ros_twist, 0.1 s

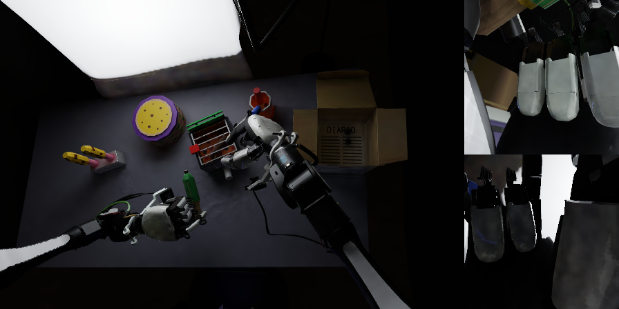R 475 -104 210, 5 100 -8, -93 7 36, 40, tips 39 104 69, 43 40 74, 22 73 5, 37 71 -9, 48 71 -25. L 324 -3 114, -30 -61 -73, -6 -75 66, 17, tips 44 -92 69, 44 -48 71, 22 -72 11, 34 -72 -3, 47 -70 -18. Camera 312 -245 867, 22 19 -96, 0 -98 -20

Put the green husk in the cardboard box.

right_twist: {linear: {x: -0.001, y: 0.040, z: 0.001}, angular: {x: 0.30, y: 0.60, z: -0.16}}
right_gripper: {position: 0.046}
right_thumb: {thumb_x: 0.000, thumb_y: 0.000, thumb_z: 0.000}
right_index: {index_x: 0.000, index_y: 0.000, index_z: 0.000}
right_middle: {middle_x: 0.000, middle_y: 0.000, middle_z: 0.000}
right_ring: {ring_x: 0.000, ring_y: 0.000, ring_z: 0.000}
right_little: {little_x: 0.000, little_y: 0.000, little_z: 0.000}
left_twist: {linear: {x: 0.033, y: -0.112, z: 0.027}, angular: {x: 0.04, y: -0.35, z: -0.55}}
left_gripper: {position: 0.000}
left_thumb: {thumb_x: 0.000, thumb_y: 0.000, thumb_z: 0.000}
left_index: {index_x: 0.000, index_y: 0.000, index_z: 0.000}
left_middle: {middle_x: 0.000, middle_y: 0.000, middle_z: 0.000}
left_ring: {ring_x: 0.000, ring_y: 0.000, ring_z: 0.000}
left_little: {little_x: 0.000, little_y: 0.000, little_z: 0.000}
